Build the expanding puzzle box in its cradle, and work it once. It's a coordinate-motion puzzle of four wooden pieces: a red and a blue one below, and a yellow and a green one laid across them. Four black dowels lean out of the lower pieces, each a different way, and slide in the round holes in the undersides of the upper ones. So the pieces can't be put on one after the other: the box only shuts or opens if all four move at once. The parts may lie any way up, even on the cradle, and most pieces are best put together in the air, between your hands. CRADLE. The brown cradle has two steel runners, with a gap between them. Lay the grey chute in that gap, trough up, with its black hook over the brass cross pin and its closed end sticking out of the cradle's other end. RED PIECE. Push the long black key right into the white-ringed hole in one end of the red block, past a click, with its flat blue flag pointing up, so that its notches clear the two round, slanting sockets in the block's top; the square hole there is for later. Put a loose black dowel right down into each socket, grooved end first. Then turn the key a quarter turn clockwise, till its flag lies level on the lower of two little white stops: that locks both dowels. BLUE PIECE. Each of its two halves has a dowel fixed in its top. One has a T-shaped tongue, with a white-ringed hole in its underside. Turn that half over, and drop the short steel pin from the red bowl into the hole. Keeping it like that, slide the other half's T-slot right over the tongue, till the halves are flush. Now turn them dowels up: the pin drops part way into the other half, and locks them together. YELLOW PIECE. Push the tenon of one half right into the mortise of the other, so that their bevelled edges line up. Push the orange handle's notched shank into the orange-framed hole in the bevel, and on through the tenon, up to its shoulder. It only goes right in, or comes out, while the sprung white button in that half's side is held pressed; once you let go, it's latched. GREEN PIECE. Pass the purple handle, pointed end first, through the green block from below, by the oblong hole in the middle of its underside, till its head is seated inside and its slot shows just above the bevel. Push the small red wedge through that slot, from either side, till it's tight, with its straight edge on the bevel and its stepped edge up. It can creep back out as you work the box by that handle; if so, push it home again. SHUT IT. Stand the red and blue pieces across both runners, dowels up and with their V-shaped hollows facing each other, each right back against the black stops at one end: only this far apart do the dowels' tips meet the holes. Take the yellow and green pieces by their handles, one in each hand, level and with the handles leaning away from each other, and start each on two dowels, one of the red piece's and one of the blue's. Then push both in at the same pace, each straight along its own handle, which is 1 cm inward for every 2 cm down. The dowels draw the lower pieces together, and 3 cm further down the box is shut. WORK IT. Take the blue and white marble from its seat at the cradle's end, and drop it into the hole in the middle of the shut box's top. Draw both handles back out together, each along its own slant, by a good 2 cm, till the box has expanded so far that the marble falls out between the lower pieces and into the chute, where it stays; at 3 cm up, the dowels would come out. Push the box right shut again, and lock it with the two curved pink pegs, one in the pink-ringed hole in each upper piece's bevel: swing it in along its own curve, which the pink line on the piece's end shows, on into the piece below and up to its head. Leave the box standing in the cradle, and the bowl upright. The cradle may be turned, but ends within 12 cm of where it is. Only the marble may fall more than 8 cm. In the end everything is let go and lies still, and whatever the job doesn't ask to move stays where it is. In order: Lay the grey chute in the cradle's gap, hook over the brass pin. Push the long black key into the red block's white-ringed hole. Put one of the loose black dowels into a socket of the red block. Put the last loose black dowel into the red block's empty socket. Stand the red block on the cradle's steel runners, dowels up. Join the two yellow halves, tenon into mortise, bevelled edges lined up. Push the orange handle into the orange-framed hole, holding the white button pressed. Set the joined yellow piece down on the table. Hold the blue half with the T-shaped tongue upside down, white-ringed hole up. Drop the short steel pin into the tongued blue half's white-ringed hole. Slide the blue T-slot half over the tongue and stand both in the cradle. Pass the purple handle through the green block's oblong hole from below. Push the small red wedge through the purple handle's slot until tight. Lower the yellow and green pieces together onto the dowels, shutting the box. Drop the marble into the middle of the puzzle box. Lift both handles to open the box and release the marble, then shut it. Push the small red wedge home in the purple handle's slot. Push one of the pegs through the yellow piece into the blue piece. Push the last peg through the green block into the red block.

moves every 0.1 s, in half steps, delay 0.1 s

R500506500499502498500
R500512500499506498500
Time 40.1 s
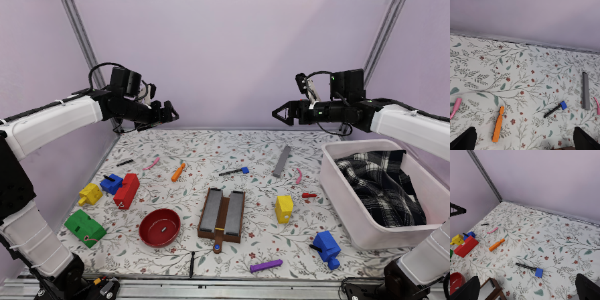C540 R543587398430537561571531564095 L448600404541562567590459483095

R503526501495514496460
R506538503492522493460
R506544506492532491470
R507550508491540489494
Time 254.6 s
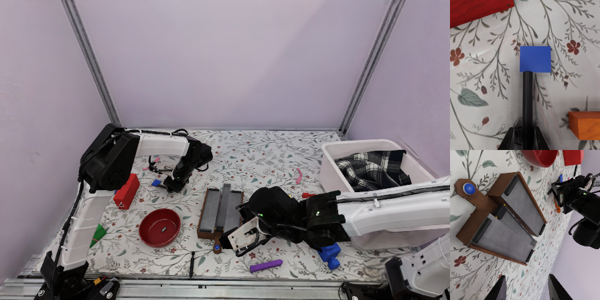C540 R508632333449565557455424547042 L447661380452586515533502594021

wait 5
L504492500
L508486498501502502500
L516470496
L520454495
L529428498
L538404502505504497500
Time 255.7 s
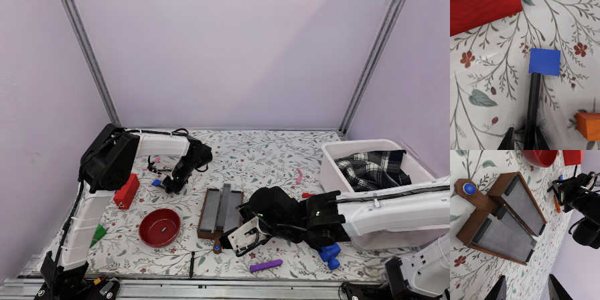C540 R508632333449565557455424547042 L446660378450586513533505594021

L528392501507508496500
L516390496505514497500
L490398490505522497500
L478400494508532493500
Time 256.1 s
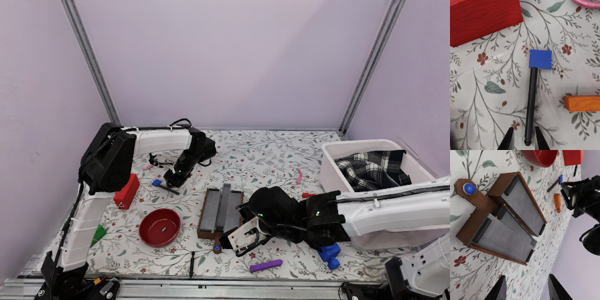C540 R508632333449565557455424547042 L449652377449585513535506594021

L464418493509544492537
L456442495511554491537
L453462506514560492524
L457470517516562491500
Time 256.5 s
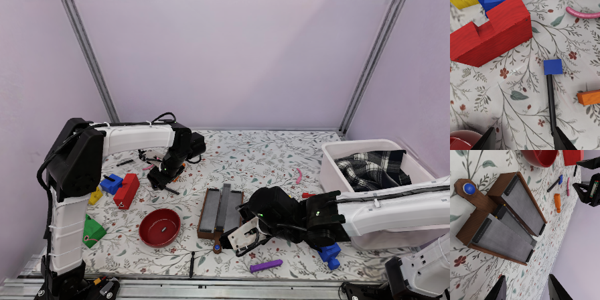C540 R508632333449565557455424547042 L441642370454587519551509585057

L463468528520564491500
L466468530522566490500
L465466528522566490500
L467466527520566491500
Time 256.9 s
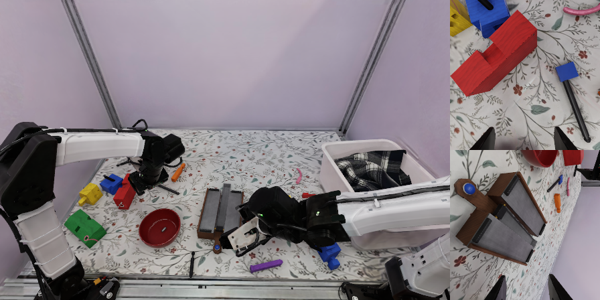C540 R508632333449565557455424547042 L430642366463588529572508569058

L471466526520568491500
L472468523518568492500
L471468521517570490500
L471466521518570492500
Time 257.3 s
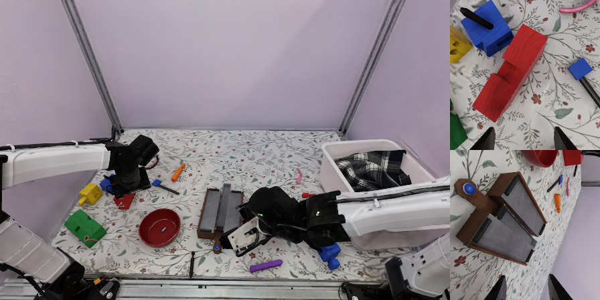C540 R508632333449565557455424547042 L419642362474589538588506547058

L473468522518570492500
L479470523517568493500
L495470528518556495500
L501476534518552495500
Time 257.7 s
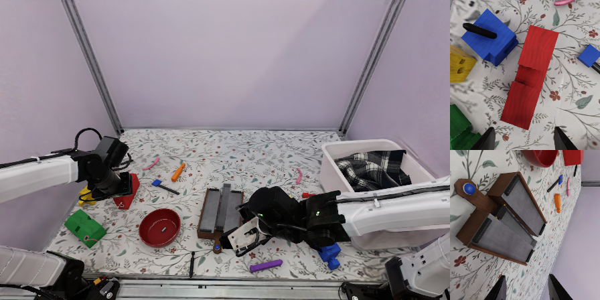C540 R508632333449565557455424547042 L410641360487590542597502524058

L504482537519546496500
L500484537519538494500
L502482540522530495500
L508478543523526496500
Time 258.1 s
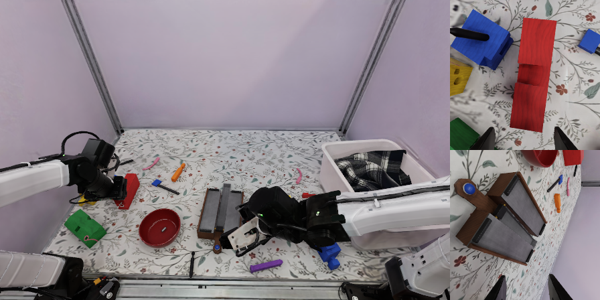C540 R508632333449565557455424547042 L407644359495591542600502509058

L510478547523522496500
L508474548523518496500
L508478548523514496500
L510484547520510495500
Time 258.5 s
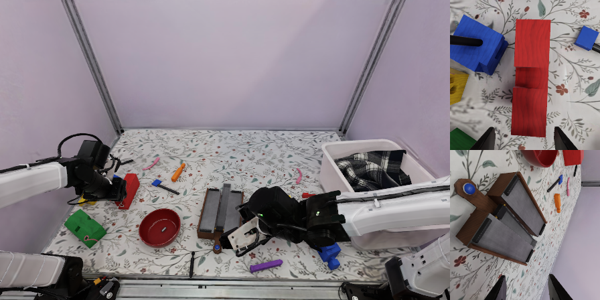C540 R508632333449565557455424547042 L406645360500590543600500501058

L510484543519508496500
L509480541519506496500
L508474539520506498500
L508474539520506498500
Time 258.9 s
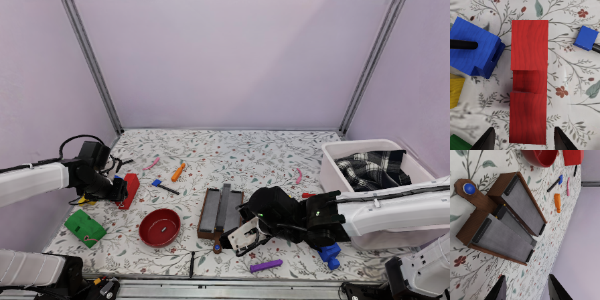C540 R508632333449565557455424547042 L407647361501590543600500499058

L507474537519504496500
L507474537519504496500
L507474537519504496500
L507474537519504496500
L507474537519504496500
L508474535517504497500
L508474535517504497500
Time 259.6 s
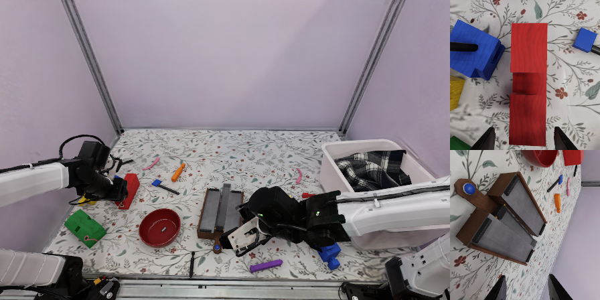C540 R508632333449565557455424547042 L407646361501590544600500498058

L507476533517504497500
L506476531515504498500
L506476531515504498500
L505478529515504498500
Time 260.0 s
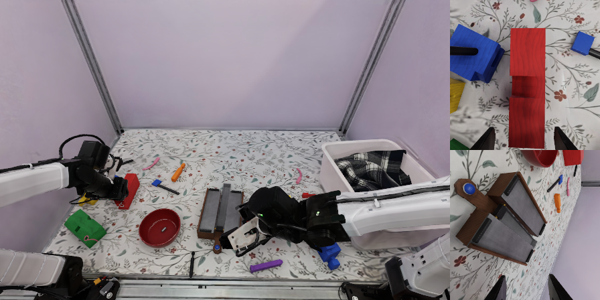C540 R508632333449565557455424547042 L407646362501589545600500498058

L507478528515502498500
L507478528515502498500
L506478527512502498500
L506480527512502498500
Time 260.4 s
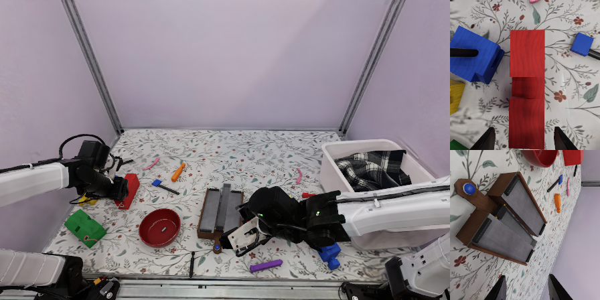C540 R508632333449565557455424547042 L407646362502589546600500497058

L506480527512502498500
L506478527512502498500
L506478527512502498500
L506478527512502498500
L506478527512502498500
L506478527512502498500
L505478525512502498500
L504480523511502499500
L504482519509502500500
L502484515509502500500
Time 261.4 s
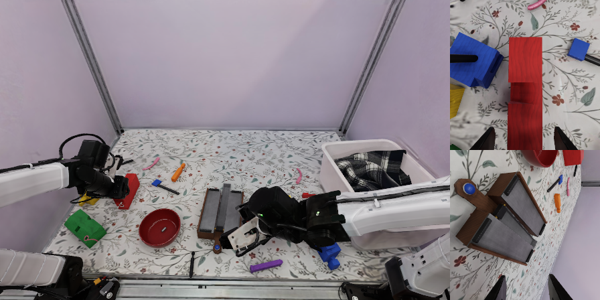C540 R508632333449565557455424547042 L407645364502588548600499497058

L501486513507502501500
L501486513507500501500
L501488511
L500488509
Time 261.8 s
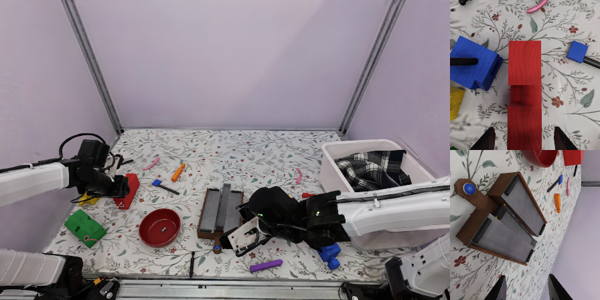C540 R508632333449565557455424547042 L407645364503587549600499497058

L500488509
L500488509
L500488509
L500488509
L500488509
L500488509
L500488509
L499490507
L499490507
L501490506
L501490506
L500490504
L500490504
L500490504
L500490504
L500490504
L500490504
L500490504
L500492504
L500492504
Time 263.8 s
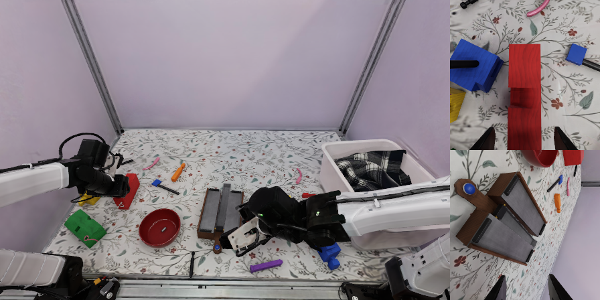C540 R508632333449565557455424547042 L408644365503587550600499497058

L502496503
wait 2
L498502505
L499506507
L499516514501500497500
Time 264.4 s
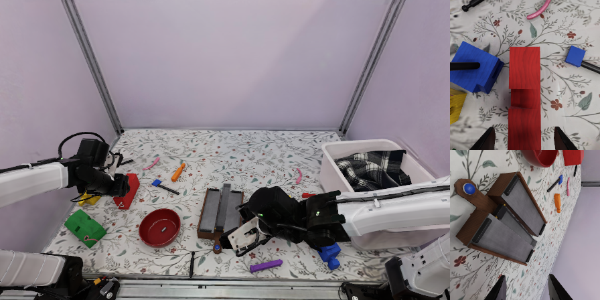C540 R508632333449565557455424547042 L408644365503586551600499496058

L500528521
L502544524
L501550527500500496500
L503544521
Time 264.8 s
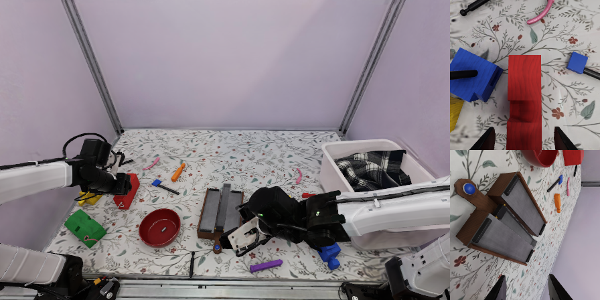C540 R508632333449565557455424547042 L408646369503586552600499497058

L502542515
L501542506
L500546500
L499548494494502497500
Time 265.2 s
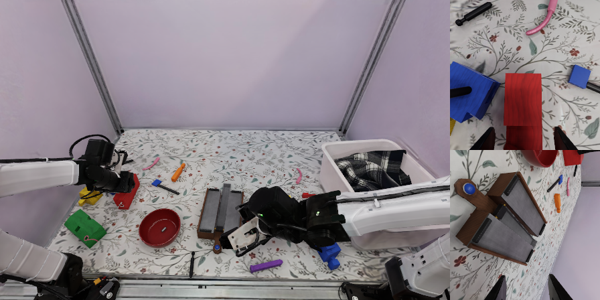C540 R508632333449565557455424547042 L408648373504584555600498497058

L498544488492502498500
L499542487492502498500
L500542488492502498500
L501544486492502498500
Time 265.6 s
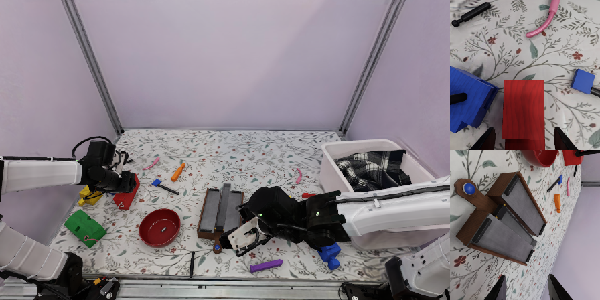C540 R508632333449565557455424547042 L408650375504583555600497497058

L500542484490502499500
L499540482490502499500
L498536480491502500500
L498534480491502500500
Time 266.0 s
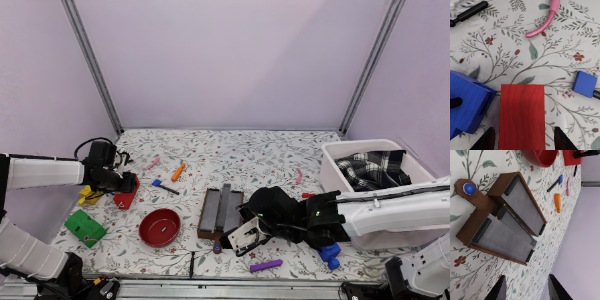C540 R508632333449565557455424547042 L408652376505583555600497497058

L500532479491502500500
L499534478490502499500
L498534476490502499500
L498534476490502499500
L498534476490502499500
L498534476488502500500
L500534475488502500500
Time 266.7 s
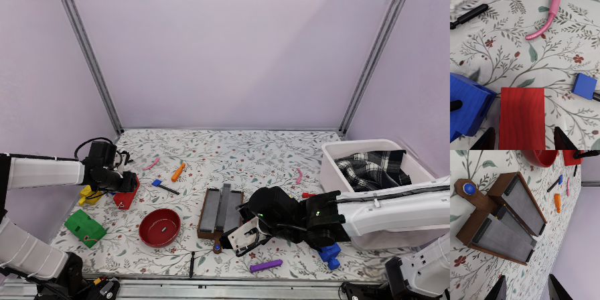C540 R508632333449565557455424547042 L408652377505583556600496496058

L499532478491500500500
L500526479491500500500
L499524482493500499500
L500520484493500499500
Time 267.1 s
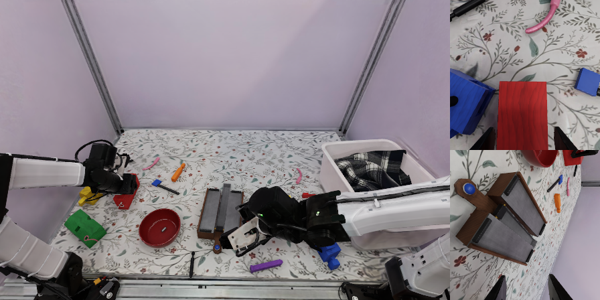C540 R508632333449565557455424547042 L408653376505584555600496496058

L500520484493500499500
L500520484493500499500
L500520484493500499500
L500520484493500499500
L501520486493500499500
L500514488
L502508495
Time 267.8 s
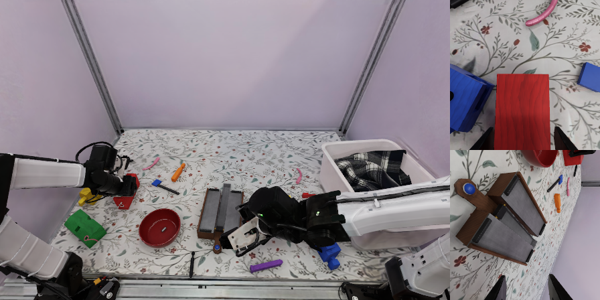C540 R508632333449565557455424547042 L408655374505585553600496497058

L501502497
L501502497
L501502497
L501502497
L501502497
L501502497500502500460
L501502497500500500460
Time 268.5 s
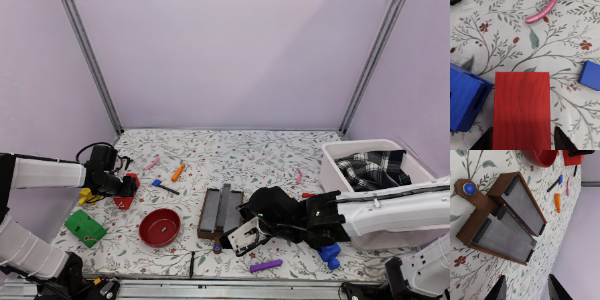C540 R508632333449565557455424547042 L408656374505585553600496496051

L501502497500500500460
L501502497500500500466
L501502497500500500466
L501502497500500500466
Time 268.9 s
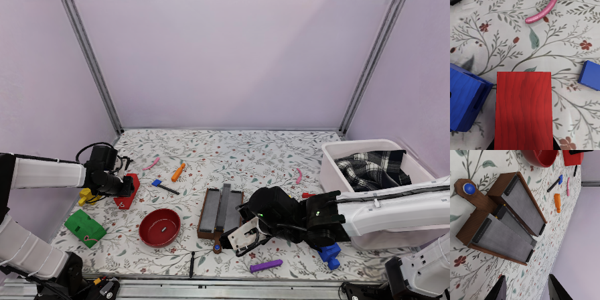C540 R508632333449565557455424547042 L408656374505585553600496496036

L501502497
L501502497
L501502497
L501502497
hold
L501502497
hold
L501502497
L500496496
L500488496
L503472494500502500490
L505454493
L510434494501508502490
L518414504506512503490
L531402519517520506490
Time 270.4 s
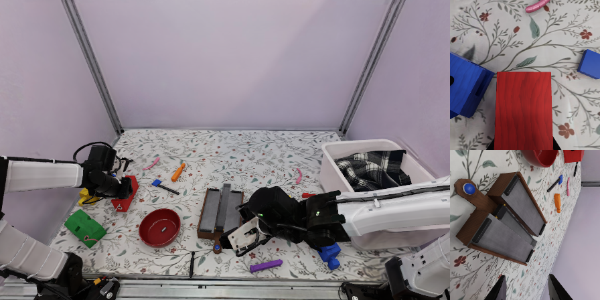C540 R508632333449565557455424547042 L408654371505587549600496496036

L544402526525530509490
L555414524527538512490
L560422526531544515490
L565424530535546517490
